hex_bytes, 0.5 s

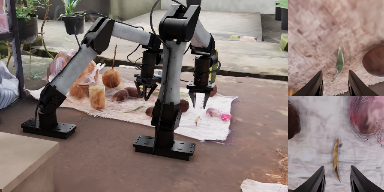R 225 461 1168, 1 100 -1, 95 -1 -30, 37. L 4 467 1285, -12 99 -9, 58 0 -82, 36. Camera 524, 0 34 94, 100 -1 0

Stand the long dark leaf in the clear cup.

82F7F89537FD7ED82CA337A88429738257DB8A3A50
